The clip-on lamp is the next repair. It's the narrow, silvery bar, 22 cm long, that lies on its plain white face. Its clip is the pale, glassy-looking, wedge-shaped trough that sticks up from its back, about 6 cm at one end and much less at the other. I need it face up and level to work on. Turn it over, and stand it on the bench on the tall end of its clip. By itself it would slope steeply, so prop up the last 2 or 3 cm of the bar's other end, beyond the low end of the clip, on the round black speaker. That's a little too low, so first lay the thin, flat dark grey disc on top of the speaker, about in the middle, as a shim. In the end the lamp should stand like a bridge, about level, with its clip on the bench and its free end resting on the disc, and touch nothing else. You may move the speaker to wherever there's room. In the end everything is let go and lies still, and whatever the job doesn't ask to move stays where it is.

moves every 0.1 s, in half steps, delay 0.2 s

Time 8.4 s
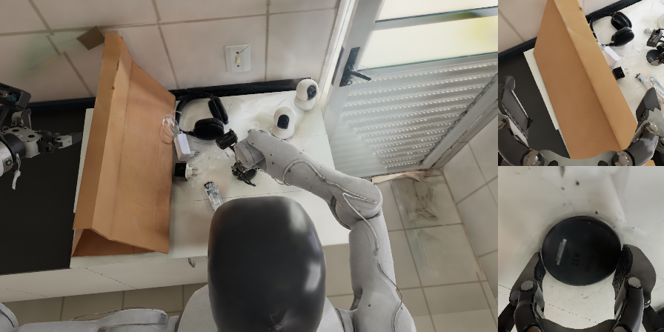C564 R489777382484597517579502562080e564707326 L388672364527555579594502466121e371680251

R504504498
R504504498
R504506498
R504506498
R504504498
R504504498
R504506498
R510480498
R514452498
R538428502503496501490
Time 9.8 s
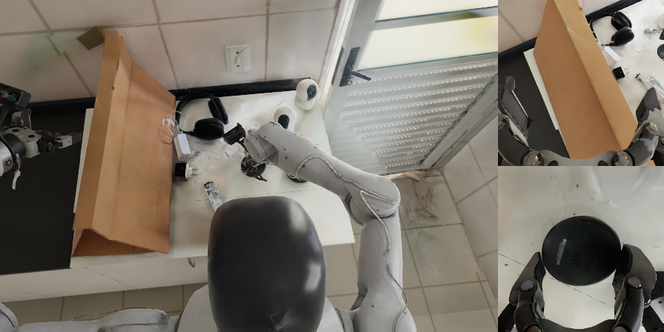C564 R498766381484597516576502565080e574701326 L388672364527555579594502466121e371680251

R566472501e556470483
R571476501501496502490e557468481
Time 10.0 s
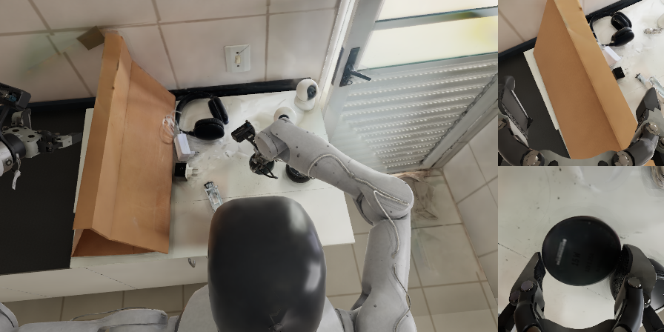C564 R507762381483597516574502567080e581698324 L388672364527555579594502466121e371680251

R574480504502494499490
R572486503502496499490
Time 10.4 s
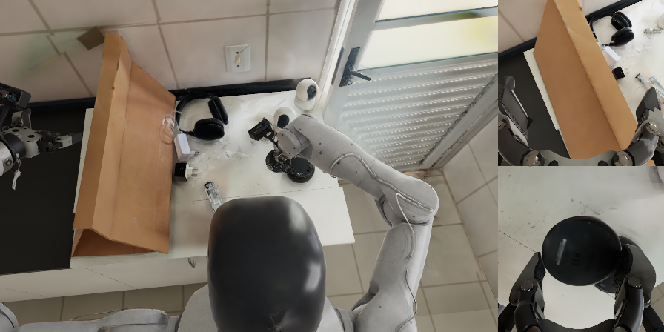C564 R519759381482597515572502569080e591695321 L388672364527555579594502466121e371680251

R544494500
R533500500503496501490
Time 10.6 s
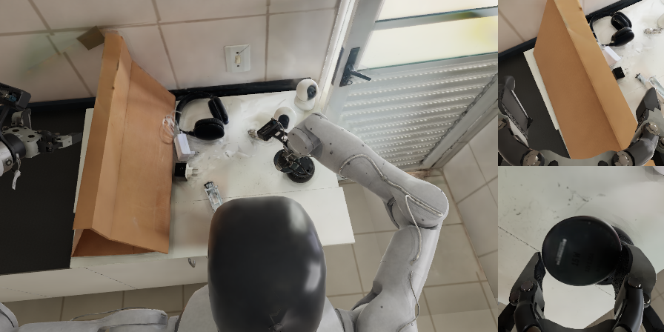C564 R526758381482597515571502571080e595694319 L388672364527555579594502466121e371680251

R529506500503494501490e518484487
R524508500500496500490e513482490
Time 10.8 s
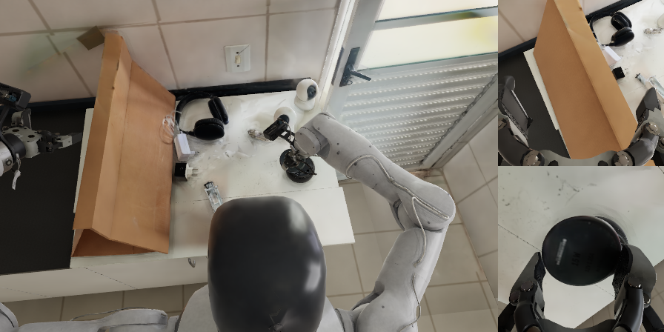C564 R530758381482597515570502571080e598694317 L388672364527555579594502466121e371680251

R522502501
R514498502500498500490
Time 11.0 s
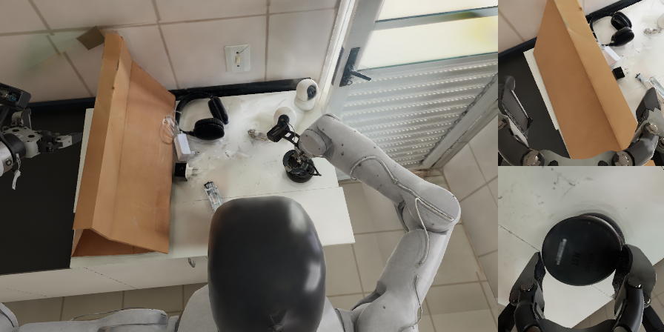C564 R533760380481597514569502573080e600693316 L388672364527555579594502466121e371680251

R512500501
R512500501501498502490
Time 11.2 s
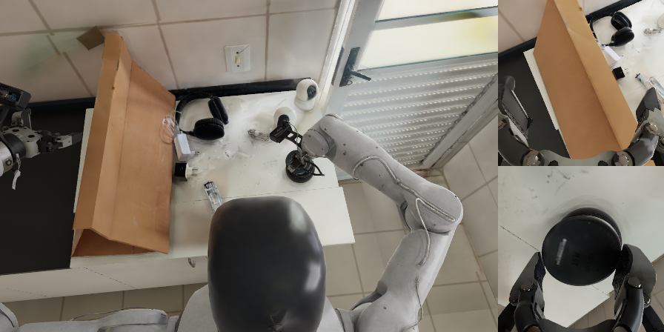C564 R535760380482597514568502573080e601693316 L388672364527555579594502466121e371680251

R513502500503496501490
R513504499e506486495
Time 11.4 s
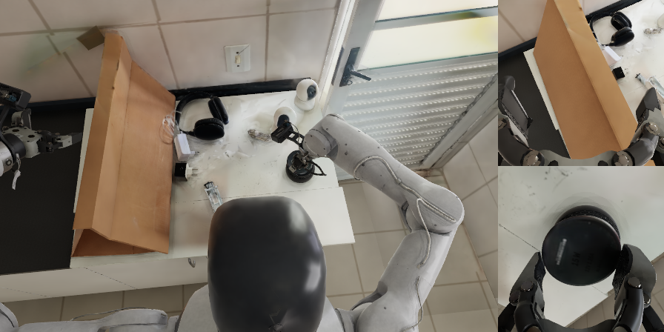C564 R536760380482597514567502574080e602693315 L388672364527555579594502466121e371680251

R505502498e503484497
R504494500
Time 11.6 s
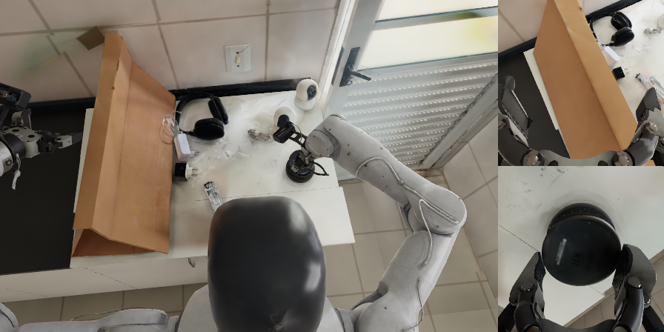C564 R537761380481597514567502575080e602692314 L388672364527555579594502466121e371680251

R498494501
R498496501
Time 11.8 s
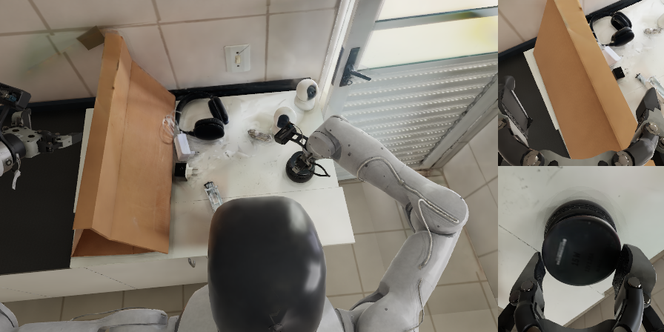C564 R538762380482597514567502575080e603691314 L388672364527555579594502466121e371680251

R498496501
R498496501
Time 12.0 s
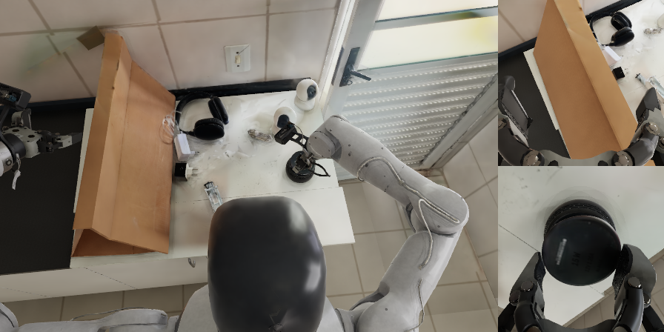C564 R538761380481597514566502575080e603691314 L388672364527555579594502466121e371680251

R498496501
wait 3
R498508501
R498514501
R500518500
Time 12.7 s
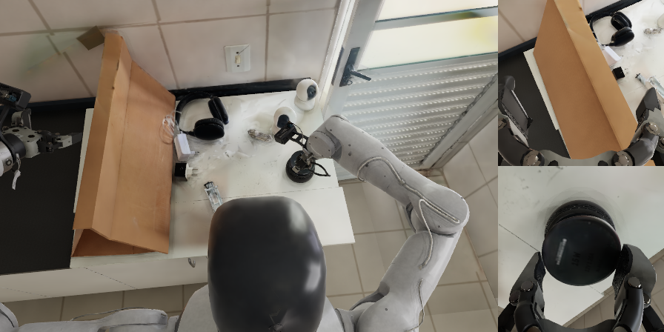C564 R538761380481597515566502575080e603691314 L388672364527555579594502466121e371680251

R500520500
R500514500
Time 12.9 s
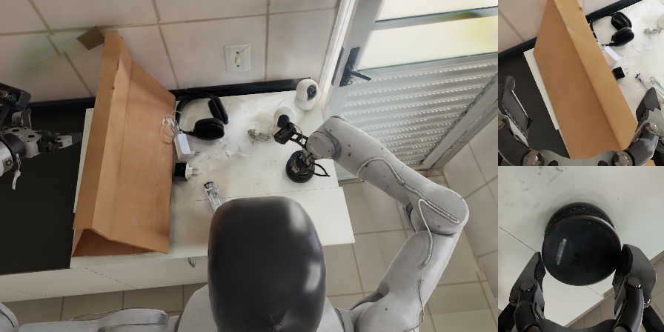C564 R538762381481597515566502575080e603691314 L388672364527555579594502466121e371680251

R501514497
R502516499
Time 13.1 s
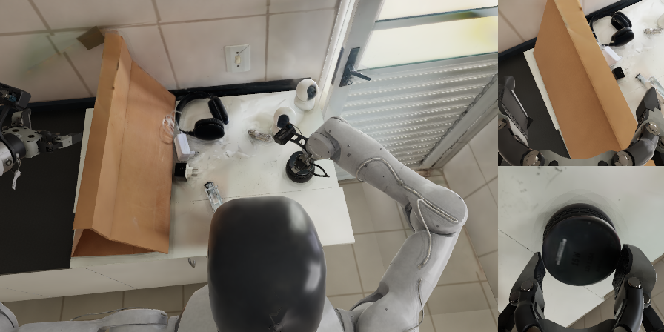C564 R537763381481597515566502575080e603692314 L388672364527555579594502466121e371680251

R502518499
R502512499497500499518
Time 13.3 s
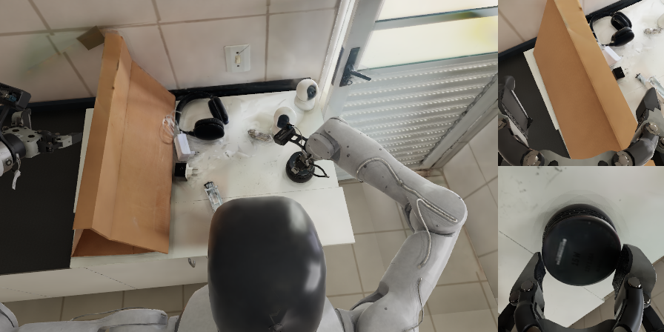C564 R537764381481597515566502575080e603692314 L388672364527555579594502466121e371680251

R502506499497500499518
R501506497499500498514
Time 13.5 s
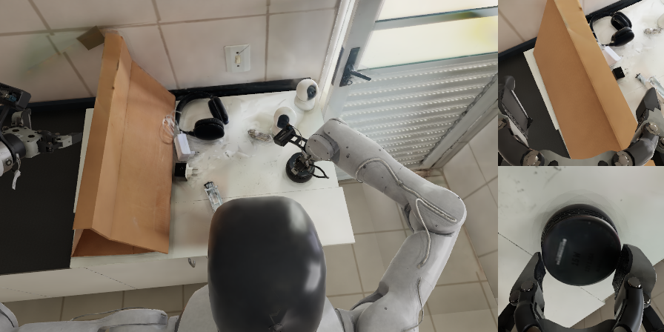C564 R538765381481597515566502575081e602692314 L388672364527555579594502466121e371680251

R501506497
R499504498
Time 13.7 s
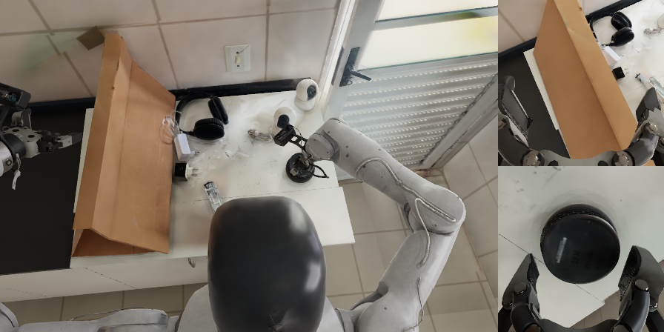C564 R538765381481597514566502575095e602692315 L388672364527555579594502466121e371680251

hold
hold
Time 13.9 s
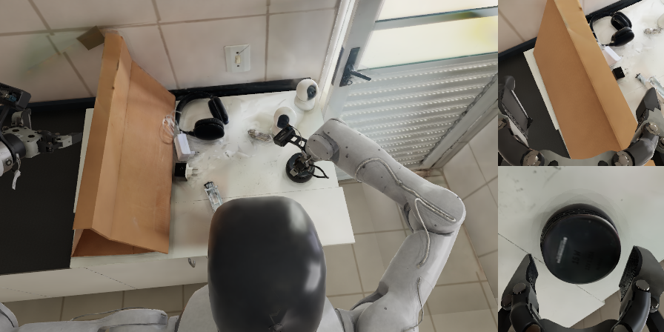C564 R538766381481597514566502575096e602692315 L388672364527555579594502466121e371680251

hold
hold
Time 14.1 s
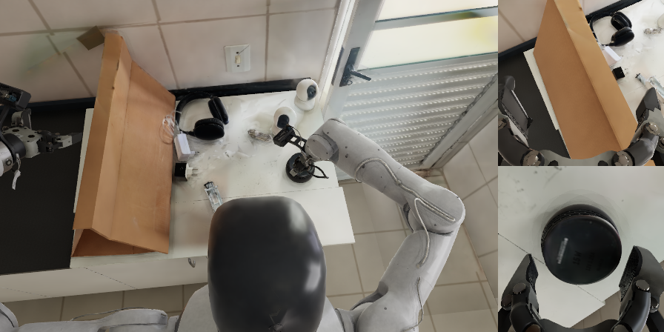C564 R537766381481597514566502575096e602693315 L388672364527555579594502466121e371680251

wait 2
R502490499 L530498499494496501500
R500478500 L559496499488494499500
R499474503 L561496499488496503500
R497466503501500502505 L558504498488494503494
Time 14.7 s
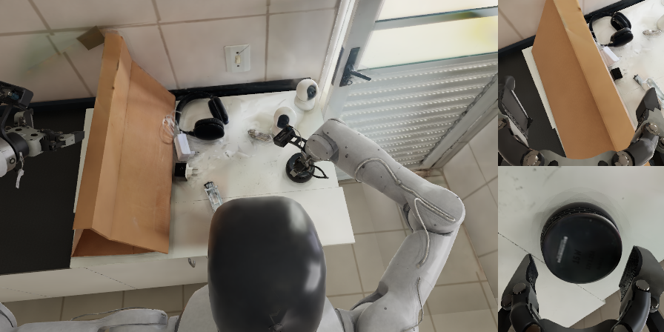C564 R538765380482597513566502575096e602692315 L392671364526557578595500469121e371678251

R498460501501500502505 L568508495485494500494
R498452505 L575510496485494500500
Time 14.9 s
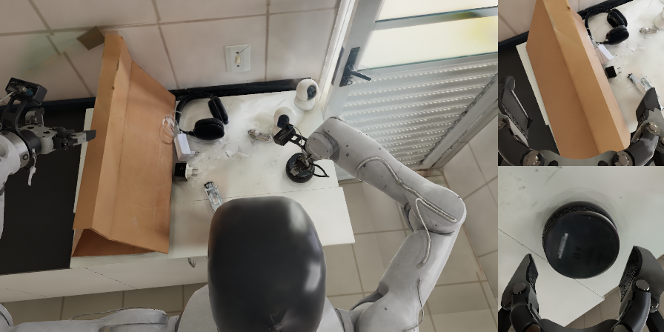C564 R538763380482598513566502575098e602691315 L399671364523561576596499472119e373672251

R497466503 L546506499490496502500
R497470503 L547514496490496502492
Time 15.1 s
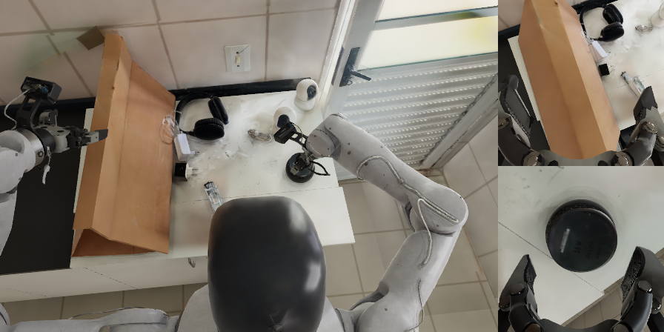C564 R538760380482597513566502575101e602690314 L405672364522564573596497474116e374669252

R498466501 L557522496485492500492
R497458503e498468496 L572526494484494503495
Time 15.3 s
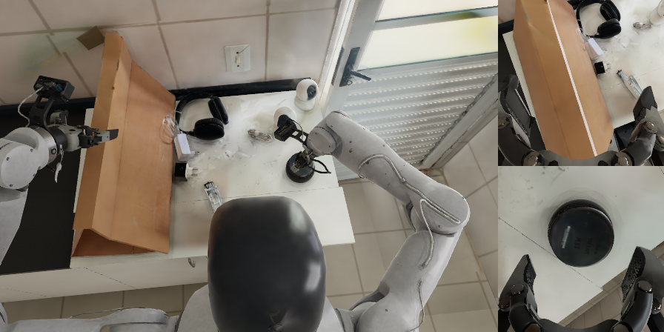C564 R538757380482597513566502575101e602689314 L410673364520567571597496476114e375665252

R498468505e497470497 L545518497490496502500
R501484506 L542524496490496502492e520464504
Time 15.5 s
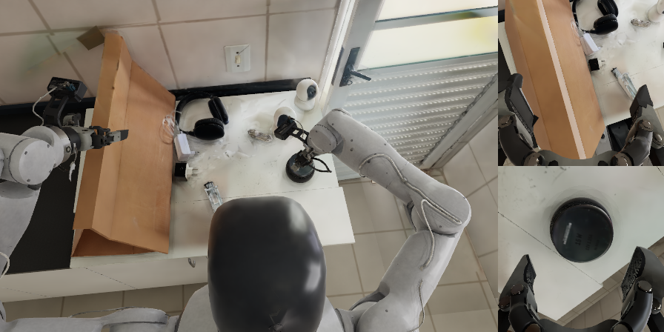C564 R538754380481597513566503575101e602688314 L416675363518571568598495479108e377661253

R499494503 L553534496487492500492e526458510
R498496501 L562540492483492501494
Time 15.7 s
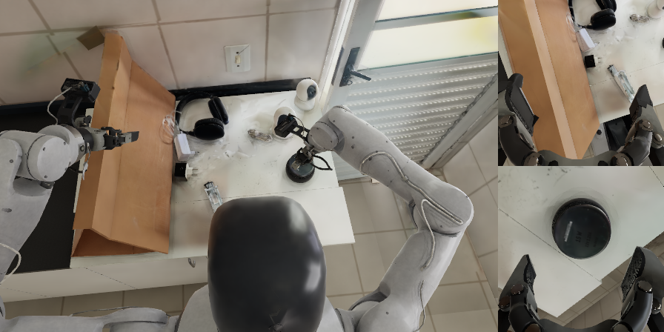C564 R538752380482597514566502575101e602685314 L421677363517573566598494481107e379658254

R498496501 L540528495487496501500
R498496501 L537530494490496502492
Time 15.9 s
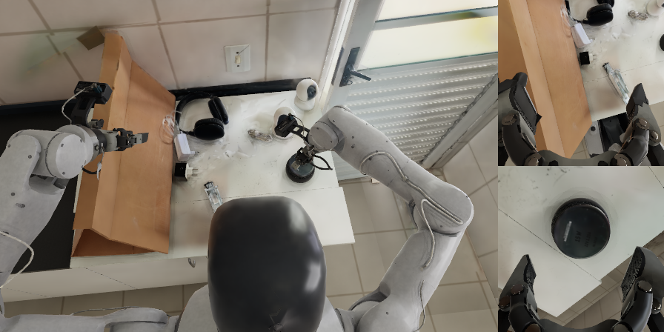C564 R538752380482597514566502575101e602685314 L427680362515577562599493485101e382654255

Re497480497 L546542495487492501492
Re497478497 L557552490483492501495
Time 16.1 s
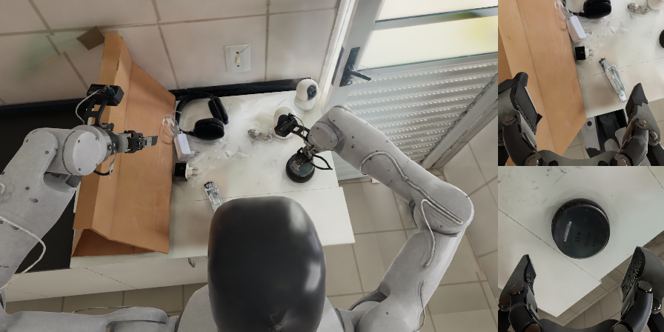C564 R538751381482597514566502575101e602684314 L430683362514579559599492487098e384651257

R503496501 L537534494489496501500
L534536493489496501492
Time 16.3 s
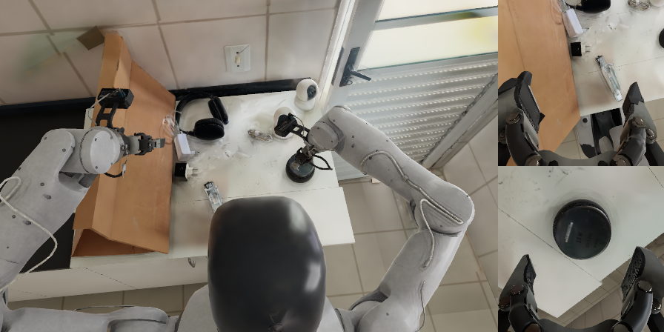C564 R538751380481597514566502575101e602683313 L435688361512582556599492491093e386648259

L541548493485492500492
L549558491483494501495
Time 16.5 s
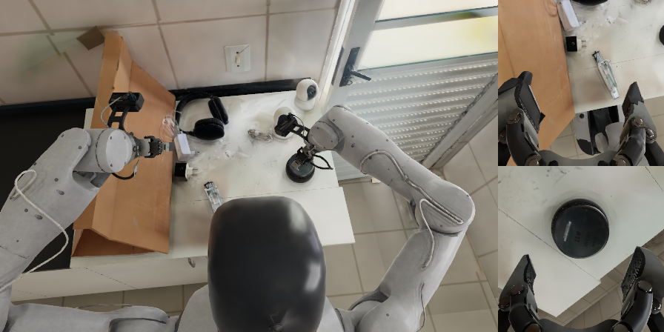C564 R538751381481597514566502575101e601682313 L439691360511584553599491493091e388646262

L531538495490496502500
L530540493489496501492
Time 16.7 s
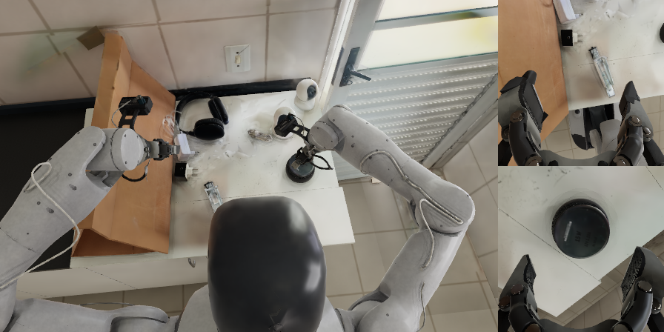C564 R538751380481597514566502575101e601682313 L444696359509587548600491497085e390645264

Re495484498 L538552492485492500491
Re495484498 L543564487483492501494
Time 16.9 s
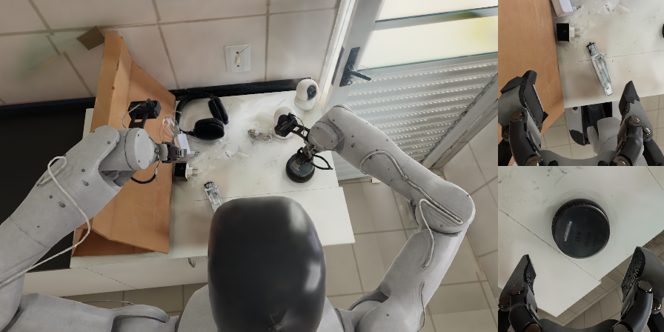C564 R538751380481597514566502575101e601682313 L447700359508589545600491499084e393644267

L527542492489496501500
L525544493489496501500
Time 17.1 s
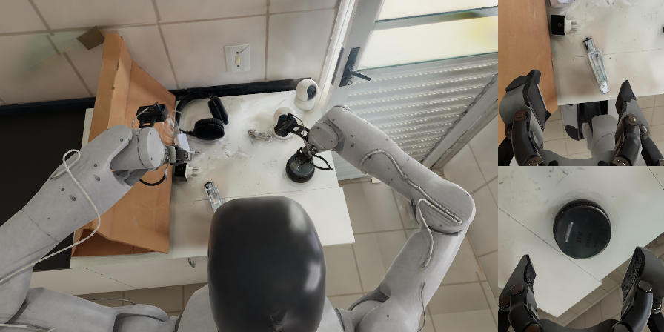C564 R537751380481597514566502575101e601681313 L451705358507591541600491503077e395643271

L532554492485492500500e536486532
L537566490480492500500e546484538
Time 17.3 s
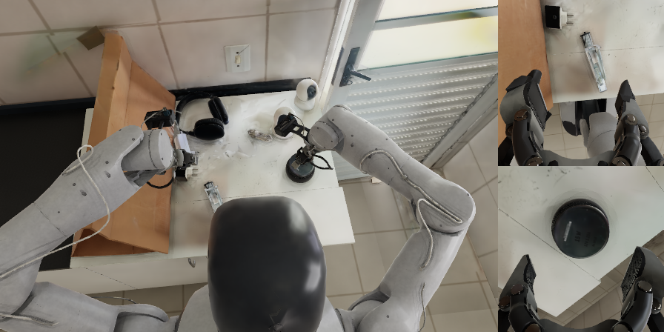C564 R538751381481597514566502575101e601680313 L453710357506593537599491506077e397642274

L518542496490494502500
L515544495489494501500
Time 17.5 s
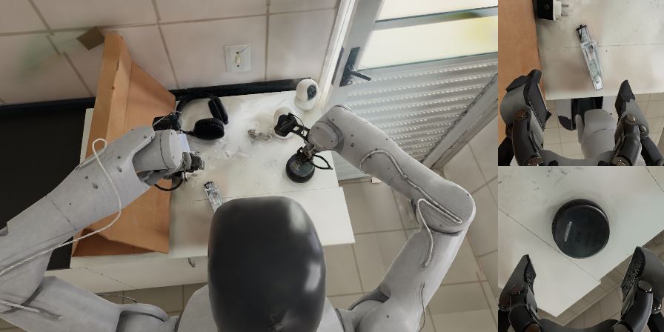C564 R538751380481597514566502575101e601680313 L457716356506595531599491509077e400641277

L525558493485492500500
L531570490480490500500e550494543
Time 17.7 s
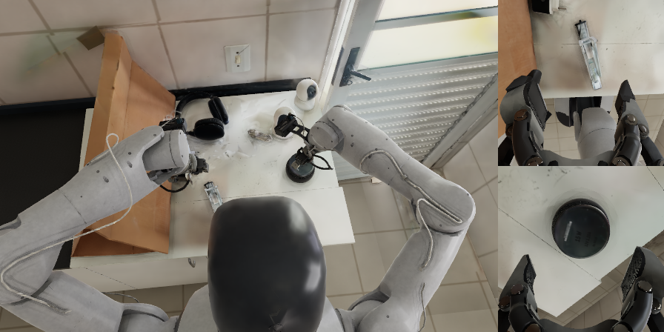C564 R538751380481597514566502575101e601680313 L459720356505596528599492512077e403641281

Re496488500 L519544494487494501500e547484521
Re495486498 L510542498488492503500
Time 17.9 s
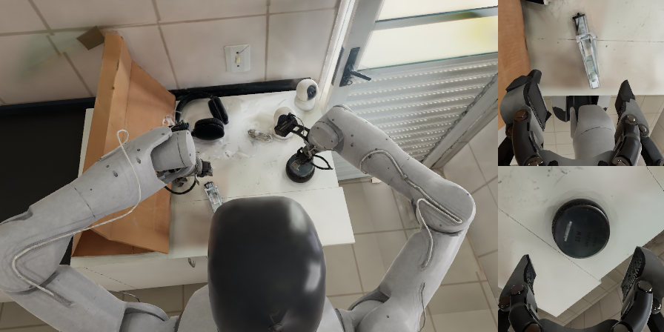C564 R538751380481597514566502575101e601680313 L462726355504597522598492515077e406641284

L520554495485488500500
L524570491478488499500e552510547
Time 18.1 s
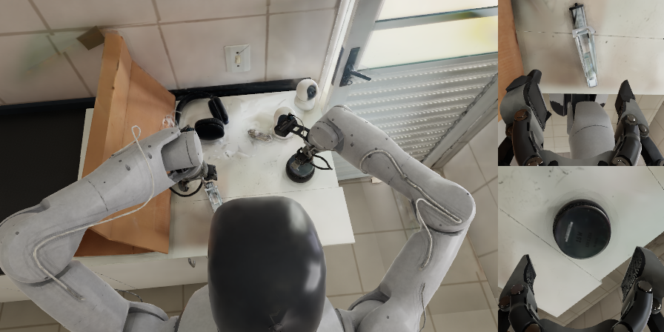C564 R538751380481597514566502575101e601679313 L464731354503598518598493518077e411640287

L517546494487494500500e549496526
L506540499488492503500
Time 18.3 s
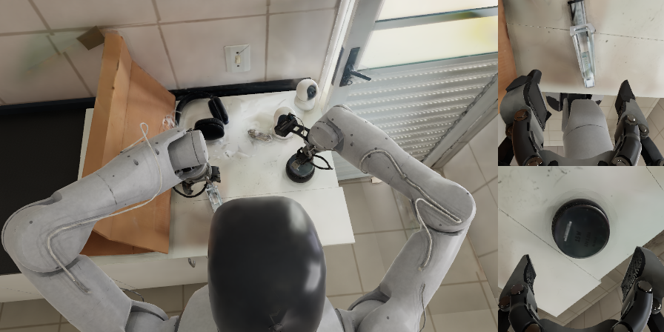C564 R538751381481597514566502575101e600679313 L467737353503599511597494523077e414641291

L510542498483490501500
L510544493482492499500
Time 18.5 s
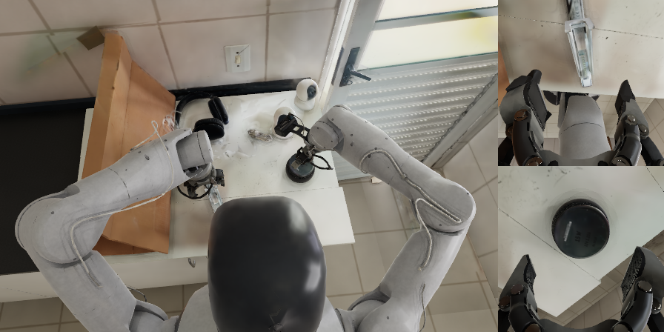C564 R538751380481597514566502575101e600679313 L468741352503600506597495526077e419642294

L507536497487492500500e540506521
L505526498491494500500e544496511
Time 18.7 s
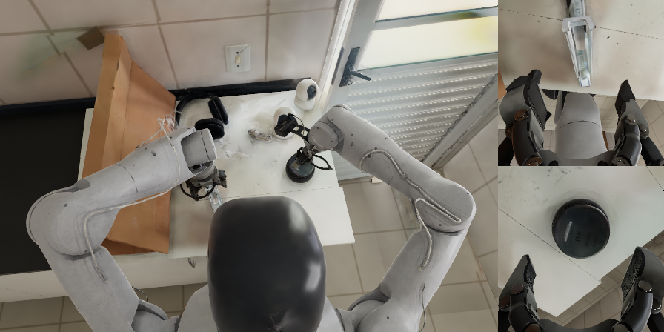C564 R538751380481597514566502575101e600678313 L469745352503600500596497529077e422643298

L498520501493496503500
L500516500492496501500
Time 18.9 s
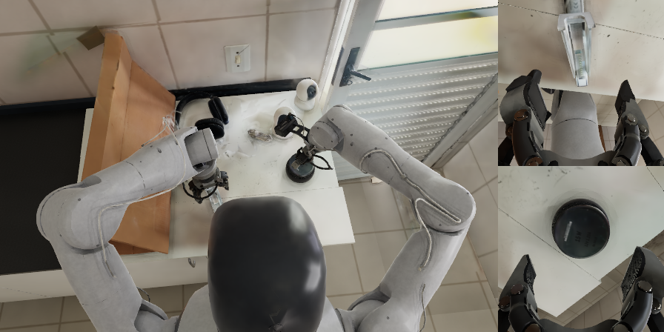C564 R538751380481597514566502575101e600678313 L470749351504600496595498531077e425644300

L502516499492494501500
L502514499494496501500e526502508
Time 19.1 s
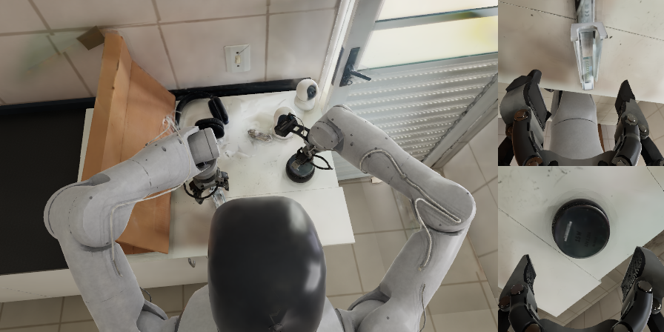C564 R538751380481597514566502575101e600678313 L470751351503600493595499533077e428645301

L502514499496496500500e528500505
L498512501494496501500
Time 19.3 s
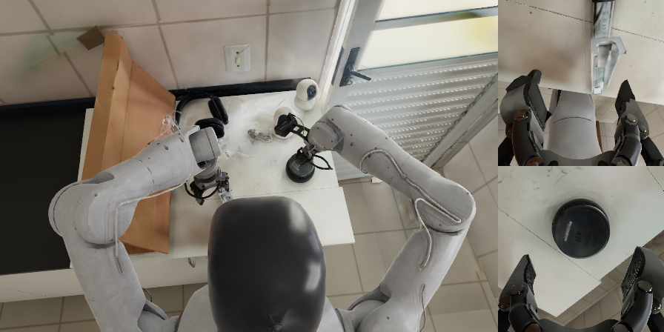C564 R538751380481597514566502575101e600678313 L471752351503599491594500534077e429645302

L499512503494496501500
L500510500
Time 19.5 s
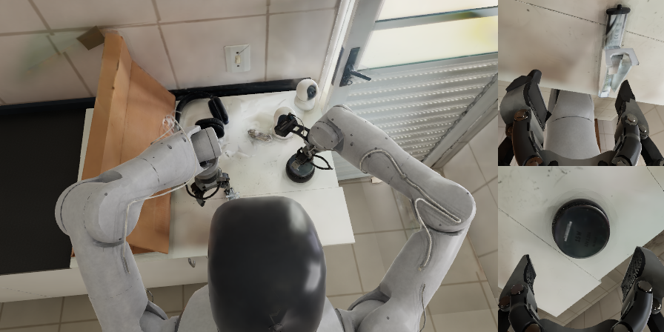C564 R538751380481597514566502575101e600678313 L471753351504599488593501536077e432646303

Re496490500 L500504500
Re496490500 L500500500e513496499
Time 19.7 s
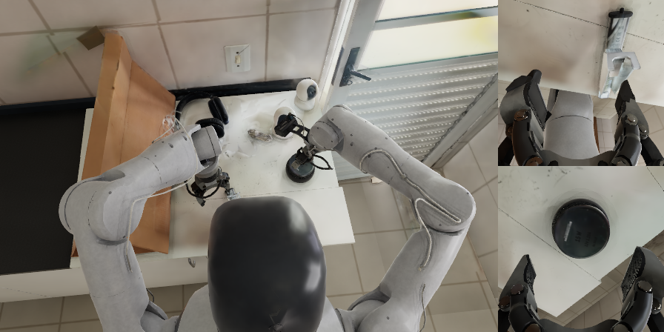C564 R538751380481597514566502575101e600678313 L471754351504599487593502537077e433646303

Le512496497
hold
